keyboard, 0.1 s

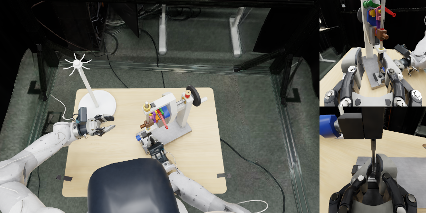R -24 1187 411, -49 0 87, 87 -2 49, 4. L -183 1006 422, 96 -23 16, 17 0 -99, 35. Camera 1255, 2 90 44, 100 -2 0

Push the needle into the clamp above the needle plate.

R> r4 x4
